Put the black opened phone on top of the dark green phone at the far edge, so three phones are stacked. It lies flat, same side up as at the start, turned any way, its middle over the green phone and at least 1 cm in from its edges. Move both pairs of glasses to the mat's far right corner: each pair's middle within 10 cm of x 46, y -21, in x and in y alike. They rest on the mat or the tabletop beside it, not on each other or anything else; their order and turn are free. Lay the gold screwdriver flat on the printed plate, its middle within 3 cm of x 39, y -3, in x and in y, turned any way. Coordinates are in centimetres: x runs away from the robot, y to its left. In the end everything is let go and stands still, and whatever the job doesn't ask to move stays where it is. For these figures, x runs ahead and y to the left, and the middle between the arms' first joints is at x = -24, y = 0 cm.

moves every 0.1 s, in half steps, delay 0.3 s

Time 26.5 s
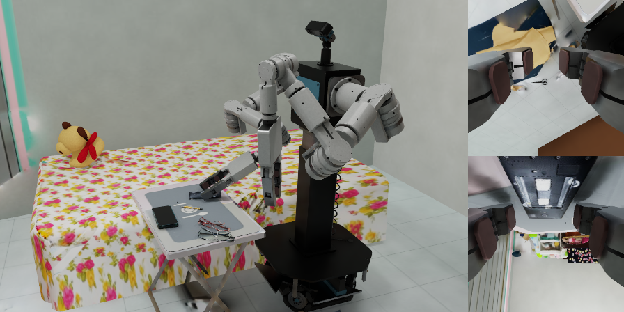C520 R462715718417554490510497401101e496633779 L532665593508600505536493593051e575613565

hold
R500502500
R500504500
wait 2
R500504500
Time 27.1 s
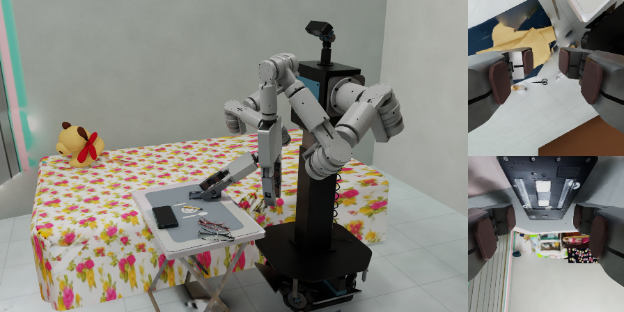C520 R462715718417554489510496401100e496633779 L532665593508600505536493593051e575613565

hold
R500500500
R500500500500500500500
R497492503
R499496502
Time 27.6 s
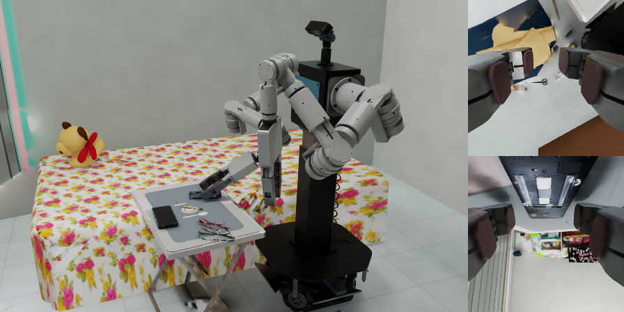C520 R462715718417554489510496401101e496633779 L532665593508600505536493593051e575613565

hold
hold
hold
R501506498
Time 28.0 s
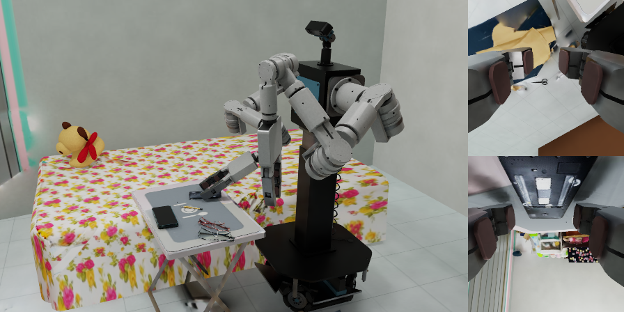C520 R462715718416554490510496401101e496633779 L532665593508600505536493593051e575613565

R503512497503498499500
R502508501503498499485
R500502500500500500485
hold
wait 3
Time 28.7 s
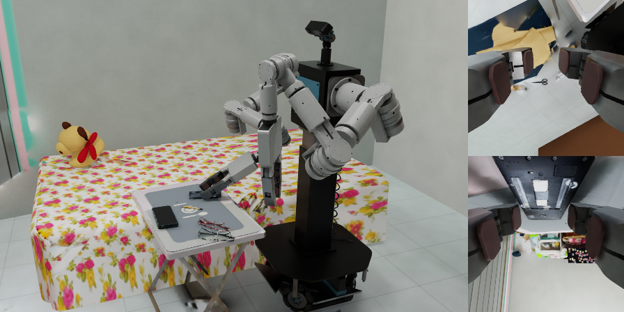C520 R462715718417554490510497401084e496633779 L532665593508600505536493593051e575613565

hold
R500502500500500500488
R500502500500500500489
R500504500500500500496
R500504500
R500504500
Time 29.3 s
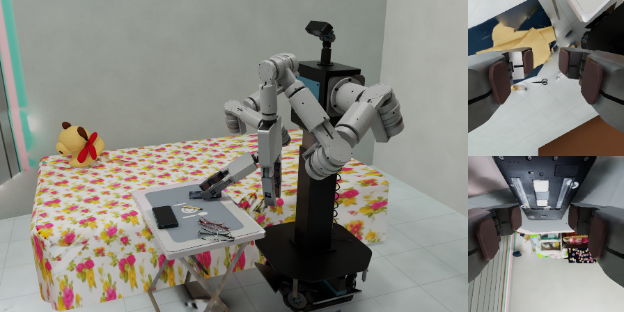C520 R462716718417554490510497401066e496633779 L532665593508600505536493593051e575613565

hold
R500502500500500500491
R500504500500500500491
R500504500500500500490
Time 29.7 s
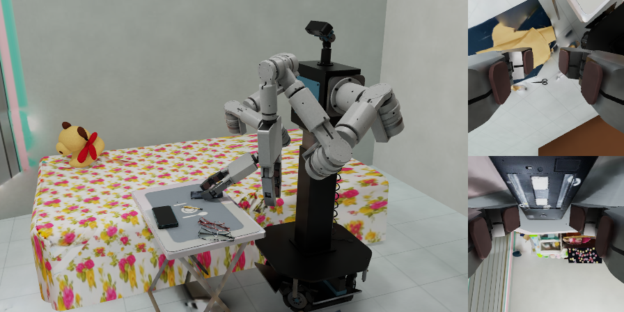C520 R462716718416554490510497401066e496633779 L532665593508600505536493593051e575613565

R499502502502500501495
R500502500502498501483
R500500500500498500483
R500492500500500500483
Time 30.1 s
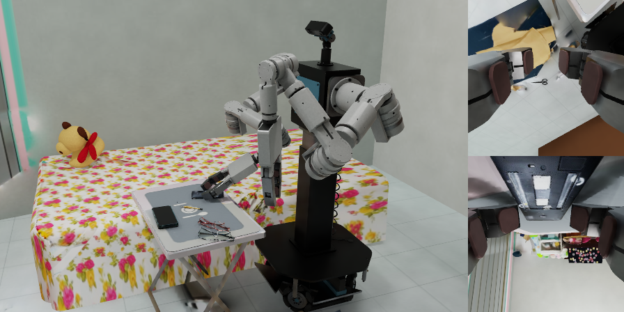C520 R462716718416554490510496401059e497633779 L532665593508600505536493593051e575613565

R498484499
R490480498
R482478498
R478452496
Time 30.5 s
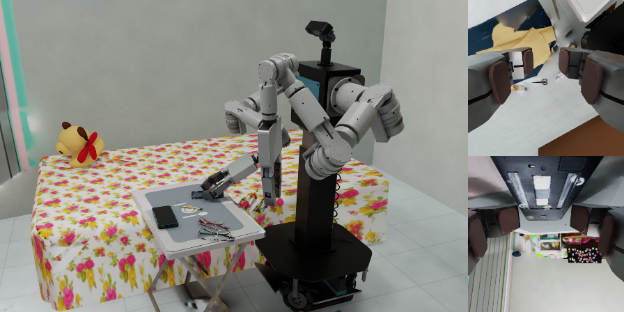C520 R462716718417554490510497401059e496632780 L532665593508600505536493593051e575613565

R476428496
R484454496
R494488498
hold
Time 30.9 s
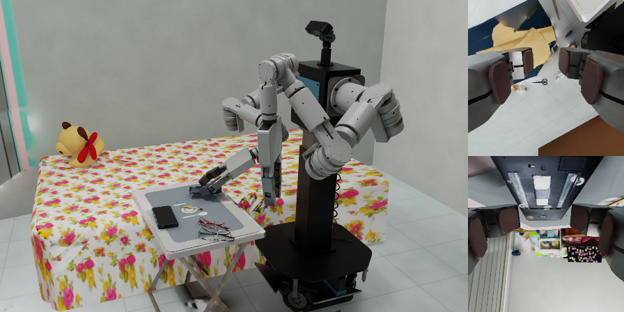C520 R458706717417554490511497401059e493628780 L532665593508600505536493593051e575613565

hold
R497502490501498498490e497500503
R492508463499494496490e499500504
R482514427498490493490e499504504
R471514398499484491490e500506506
